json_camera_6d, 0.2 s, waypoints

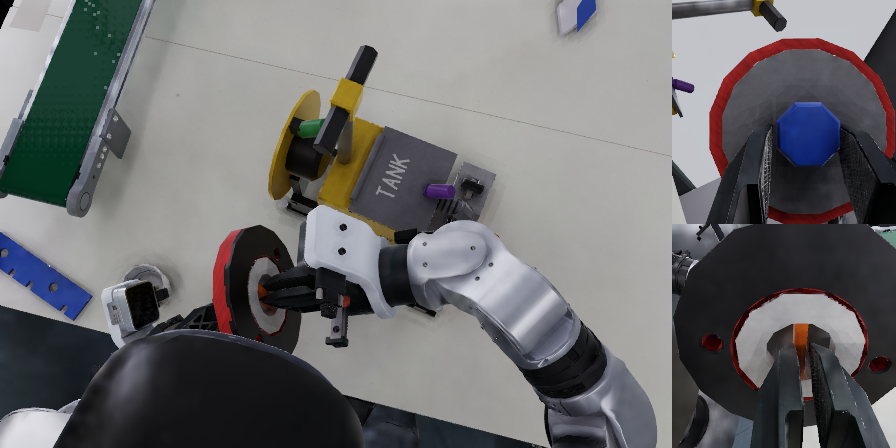R -56 62 548, -92 16 37, 5 -87 50, 6. L -98 69 563, 69 -64 -35, -35 13 -93, 34. Camera 761, 0 -28 -96
{"right": {"position": [-0.056, 0.062, 0.548], "rotation": [-0.399, -0.475, -0.784, 0.050, -0.865, 0.499], "gripper": 0.006}, "left": {"position": [-0.098, 0.069, 0.563], "rotation": [-0.639, -0.758, 0.129, -0.346, 0.133, -0.929], "gripper": 0.034}}

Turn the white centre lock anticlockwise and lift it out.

{"right": {"position": [-0.058, 0.062, 0.548], "rotation": [-0.349, 0.139, -0.927, -0.207, -0.976, -0.069], "gripper": 0.000}, "left": {"position": [-0.098, 0.069, 0.562], "rotation": [-0.640, -0.758, 0.128, -0.345, 0.135, -0.929], "gripper": 0.020}}
